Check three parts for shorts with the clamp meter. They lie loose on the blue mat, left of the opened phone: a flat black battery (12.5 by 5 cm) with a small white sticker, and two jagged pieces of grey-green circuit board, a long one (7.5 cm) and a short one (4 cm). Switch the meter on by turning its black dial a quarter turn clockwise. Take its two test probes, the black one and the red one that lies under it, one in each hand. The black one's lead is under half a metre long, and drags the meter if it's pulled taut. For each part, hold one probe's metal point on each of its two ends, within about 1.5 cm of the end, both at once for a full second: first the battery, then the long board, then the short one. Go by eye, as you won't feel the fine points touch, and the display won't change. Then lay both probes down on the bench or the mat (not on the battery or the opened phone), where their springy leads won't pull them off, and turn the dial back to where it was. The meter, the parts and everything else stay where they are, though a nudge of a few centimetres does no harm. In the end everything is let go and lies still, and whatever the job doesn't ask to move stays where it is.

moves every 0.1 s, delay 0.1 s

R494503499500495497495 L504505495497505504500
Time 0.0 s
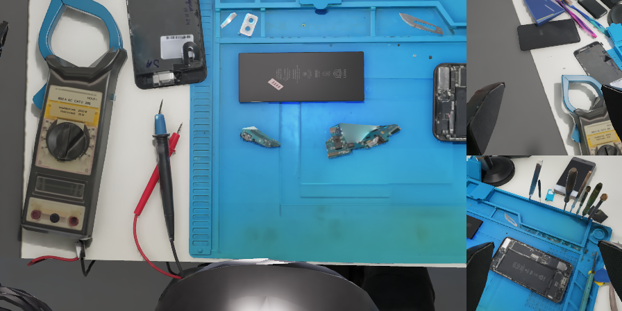C586 R570671274466559573592506538082e577667210 L433677291531562572593498462082e430669226

R487505498500490493495 L507510489493511508500
R482507497501487490491 L510513486491515512494
R480507497501486489493 L512512486491517512494
R480507497501485489490e504493493 L513512486491517512494
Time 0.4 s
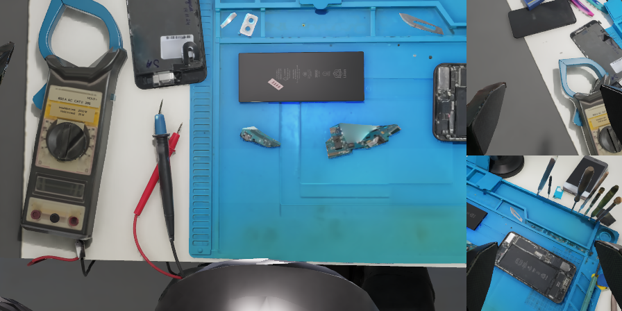C586 R566672273463562569588501547075e577667209 L435680288532571563588503452078e428666223

R481507498501485489493e506490494 L513512485491517512500
R479506497501484490491 L513513485490516512500
R479506498501485490494 L512514485490516511500
R480506497501485490491 L511514485490516511494
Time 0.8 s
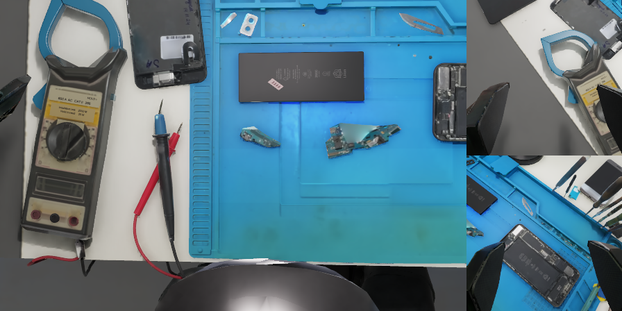C586 R559675273460567563578490561064e578664207 L438684283531582548576509435074e425662222

R481507497501486490493 L511514484490516511494
R481507497501486490490 L511513484491516512494
R482507497501486489493 L511514484490516512500
R482507498501486489491 L510514484490516512500e496480504
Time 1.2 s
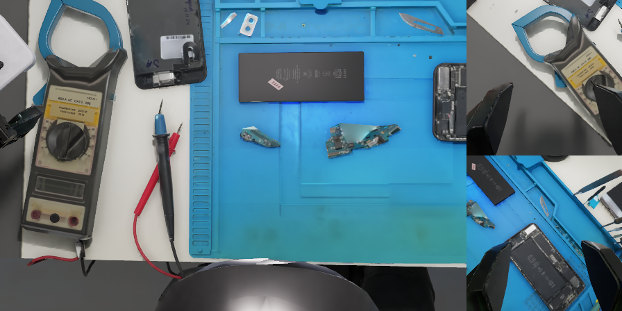C586 R552678271457571555565482574053e579662208 L442689278527591533561510421067e424657222

R482507498501486489494 L509514485490516512500e497479507
R482507498501486489491 L511514484490515511494
R483507498502486489493 L512515484490515511494
R489505499502491493495 L506511488493509508500
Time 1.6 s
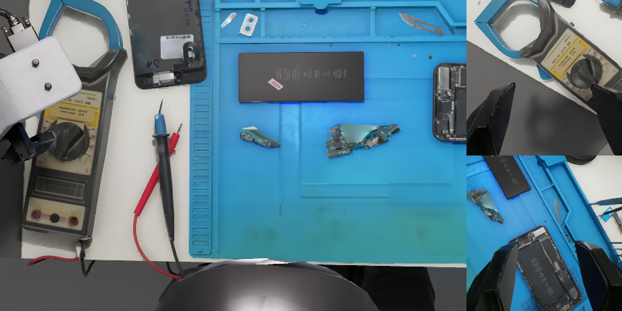C586 R545680270457577548549475584043e581659212 L446693273518597518542509410063e423651224

R490505499501492494493 L504511488493508507500
R490504499501493494494e504489508 L503510490493508507500
R490503499501492493500e504487510 L503508491494509508500
R493503498500494496500 L500507492495505506500
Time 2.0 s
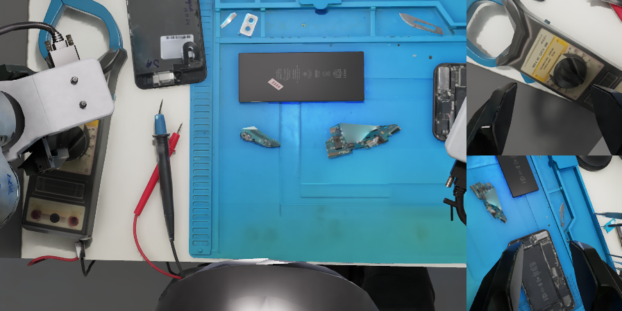C586 R542682270459580545537470588035e582657215 L449696270511599509530505405061e423649228

R493503499500496498494 L500507493496504506495
R494502500501496497494 L500504496497504505495
R494502500501495496500 L501505496497505505500
R495502499501495496500 L501506494497505505500
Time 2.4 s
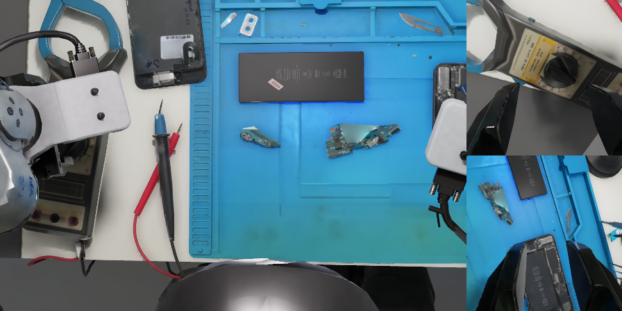C586 R539683269459581541531470590030e583655217 L450698267506600503524502403057e424648230

R495502500501496496500 L502505495498505505500
R495501501501496497500 L501504496498504504500
R498501502501498497500 L500502498499502503500e501495505
Le501495503
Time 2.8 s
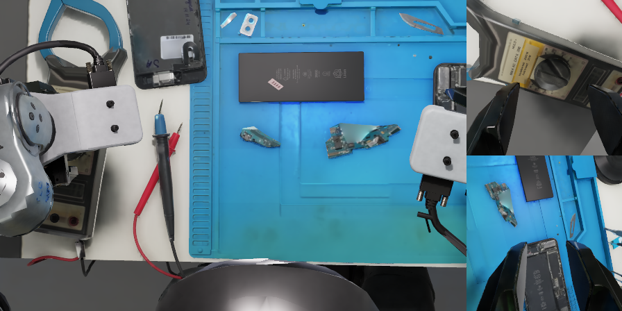C586 R537684269460583539524469592030e583654219 L451699266501600500518500402057e425648232

R502499503
R502498503 L500502499
R502498503
R502498502
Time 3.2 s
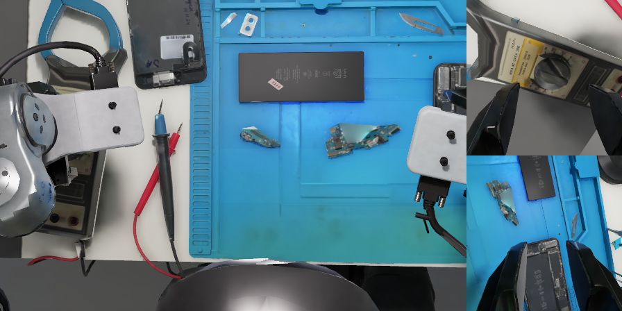C586 R537684269460584538524469592030e583653220 L450700266500600500517500401057e425647233

R501498502
R500498501
hold
hold
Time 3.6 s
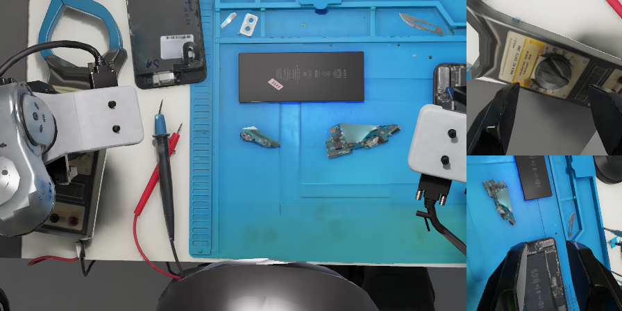C586 R537684269461583539524468592030e583653220 L450700266500600500517500402057e425647233

hold
L500505499
L500510498
L499512497
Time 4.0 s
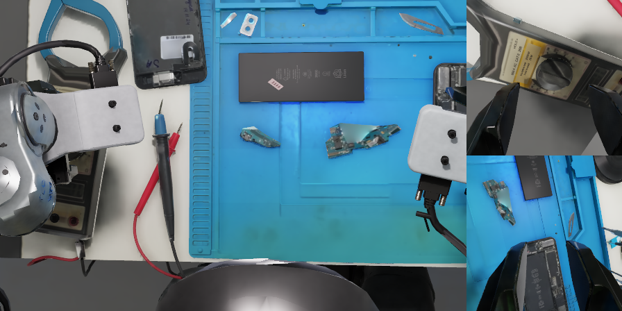C586 R537684269461583539524468592030e583653220 L450700266500600500517500402057e425648233

L499510498
L499509500
L500509500
L499507500
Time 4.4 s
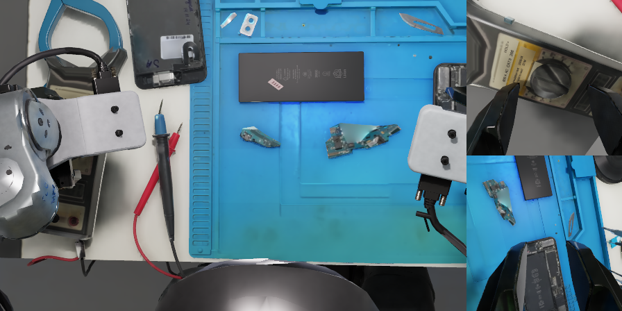C586 R537684269461583539524468592030e583653220 L450704265500600500518500402057e425650232

L499505500
L499504501
L500504500500501500493
L499504500501501501493
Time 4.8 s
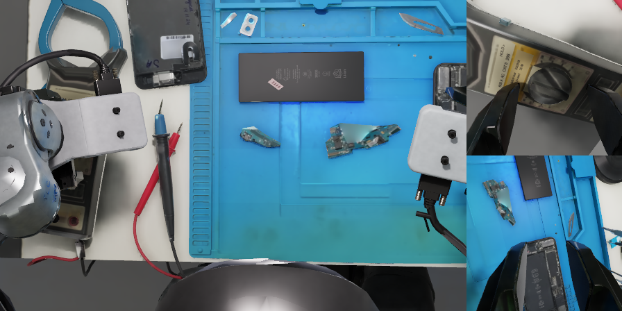C586 R537684269461583539524468592030e583653220 L450706265500600499518499402055e425651232

L500504499500501500473
L500503498499500500476
L500503496498500500486
L500501496498500500490
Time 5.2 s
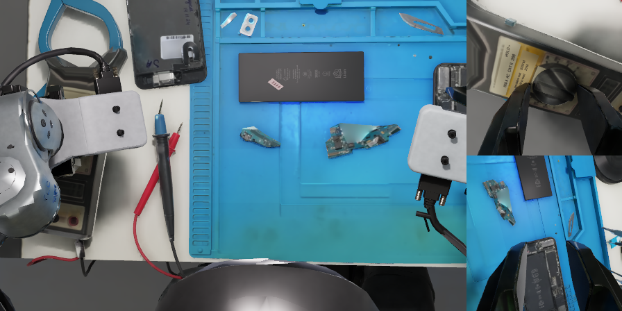C586 R537684269461583539524468592030e583653220 L450706266500600501518501402038e425651232

L500500496499500500490
L500500496498500500489
L500500497499512500490
L500500497499524500490
L501501497499537500490
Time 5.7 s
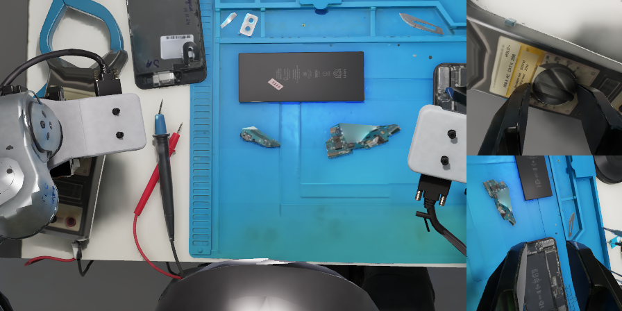C586 R537684269461583539524468592030e583653220 L450706265499600501512501401038e425649231

L504501498499545500490
L505501498499549500490
L503501498499549501490
L500501498499549501490
